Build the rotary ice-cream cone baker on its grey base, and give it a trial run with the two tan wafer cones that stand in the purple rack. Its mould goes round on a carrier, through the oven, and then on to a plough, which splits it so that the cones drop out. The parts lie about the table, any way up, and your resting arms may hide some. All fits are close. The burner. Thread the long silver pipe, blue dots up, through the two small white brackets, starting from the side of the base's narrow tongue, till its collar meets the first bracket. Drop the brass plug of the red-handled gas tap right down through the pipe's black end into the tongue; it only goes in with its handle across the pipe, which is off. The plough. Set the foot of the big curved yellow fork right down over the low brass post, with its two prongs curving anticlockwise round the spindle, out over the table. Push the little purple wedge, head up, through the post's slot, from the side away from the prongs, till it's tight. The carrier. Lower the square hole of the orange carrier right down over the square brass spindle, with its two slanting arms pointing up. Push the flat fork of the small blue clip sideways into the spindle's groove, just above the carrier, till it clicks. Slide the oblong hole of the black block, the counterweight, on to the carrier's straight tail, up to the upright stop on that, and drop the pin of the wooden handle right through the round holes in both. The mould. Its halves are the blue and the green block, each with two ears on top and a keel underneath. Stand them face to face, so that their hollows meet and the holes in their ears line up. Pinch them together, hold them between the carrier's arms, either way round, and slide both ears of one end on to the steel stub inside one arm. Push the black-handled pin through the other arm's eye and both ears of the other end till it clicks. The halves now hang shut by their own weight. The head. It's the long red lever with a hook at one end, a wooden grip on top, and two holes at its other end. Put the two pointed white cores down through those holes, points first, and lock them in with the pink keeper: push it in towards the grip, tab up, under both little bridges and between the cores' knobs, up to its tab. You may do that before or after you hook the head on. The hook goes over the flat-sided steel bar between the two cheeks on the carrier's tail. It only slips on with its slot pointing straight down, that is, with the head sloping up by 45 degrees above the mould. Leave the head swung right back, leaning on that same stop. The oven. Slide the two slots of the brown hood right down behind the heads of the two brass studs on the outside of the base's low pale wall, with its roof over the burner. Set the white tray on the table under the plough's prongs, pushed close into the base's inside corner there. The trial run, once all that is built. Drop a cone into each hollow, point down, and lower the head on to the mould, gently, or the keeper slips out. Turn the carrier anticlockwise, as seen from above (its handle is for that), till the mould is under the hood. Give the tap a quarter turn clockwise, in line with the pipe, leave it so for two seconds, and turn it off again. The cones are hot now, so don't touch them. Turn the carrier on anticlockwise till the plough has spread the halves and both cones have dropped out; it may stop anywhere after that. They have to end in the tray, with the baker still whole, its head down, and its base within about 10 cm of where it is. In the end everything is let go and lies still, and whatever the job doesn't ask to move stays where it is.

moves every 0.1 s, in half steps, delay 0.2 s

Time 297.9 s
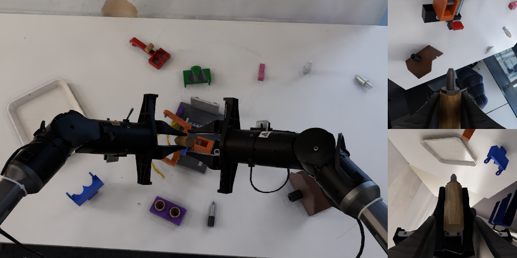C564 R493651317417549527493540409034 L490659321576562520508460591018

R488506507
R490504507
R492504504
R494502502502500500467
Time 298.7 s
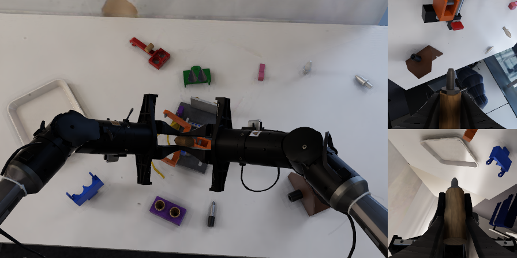C564 R491653318417549528493541409018 L490659321576562521508460591018

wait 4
L500500500498500500514
L500500500498500500509
L500500500500500500506
hold
hold
hold
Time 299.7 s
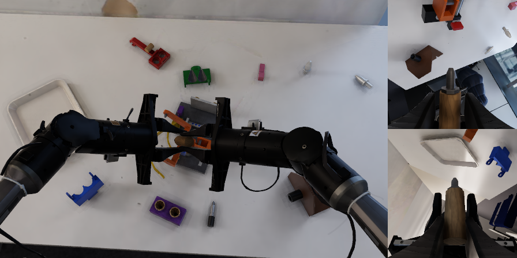C564 R491653318417549528493540409018 L490659321576562521508460591027

L482486495
L463472488
L457466484
L459468482
L475482485498504504500
L487490491
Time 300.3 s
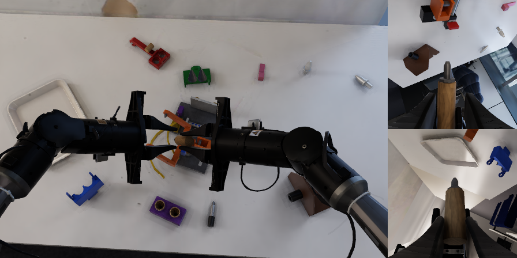C564 R491653318417549528493541409018 L484654320576560522505459591027

L496496494
L498498496
L500498496
L500498496
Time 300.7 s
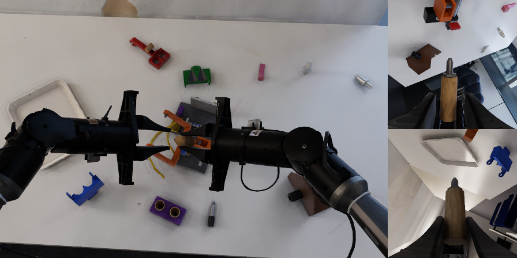C564 R491653318417549528493541409018 L482653319576561522506460591027

L500496498
L498496498
L498498498
L500498496
L500498496
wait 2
R500508504494498496490 L490502499506506506500
R498516508489498491490 L480504501513508511500
R503528516479496483490 L468508504523510519500
R507536518473496479490 L458510504529514524500
R517546523469498476490 L450514505534516528500
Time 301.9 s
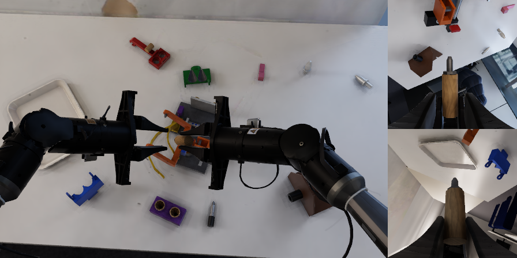C564 R490655320419553525496537407018 L480653319574563523510456589027

R525550525468500472490 L444518505534516530500
R536552528468504470490 L442522503532516532500
R542552528470506468490 L440524501530518534500
R548552530472510465490 L440522501530518536500
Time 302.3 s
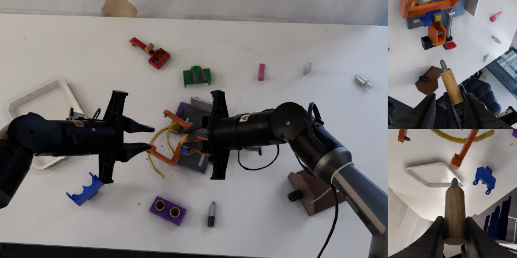C564 R493662324428567514500521402018 L472654321566569530525442578027

R552552531472512465490 L440522501528518537500
R558550531474516465490 L438520499528518539500
R562550531476518465490 L438520499526518539500
R547552522483514475490 L436518499526518541500
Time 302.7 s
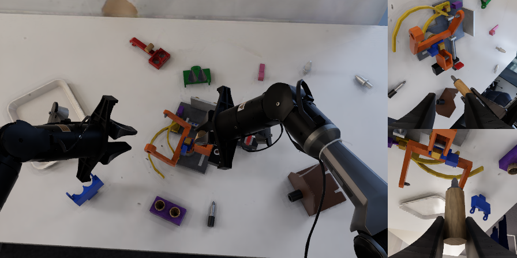C564 R500671329442581507498506400018 L462656321555575537543437564027

R533554514489510485490 L436518499524518541500
R518546507494504492490 L434516499524518541500
R512540501496502496490 L434514499522518541500
R508530504 L434512497520518543500
